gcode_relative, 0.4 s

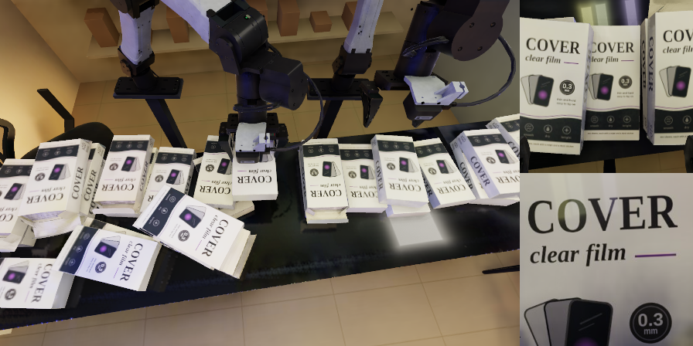R 324 39 121, 38 2 -92, 3 -100 0, 92. L 288 319 202, 38 1 -93, 1 -100 -1, 98. Camera 604 51 583, -45 0 -89, 0 100 1

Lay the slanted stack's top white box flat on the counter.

T1 G91 G1 X1.8 Y31.7 Z-20.7 A0.3 B0.1 C0.7 S87.8
T2 G91 G1 X-0.2 Y0.0 Z0.3 A-0.1 B-0.2 C0.0 S98.2
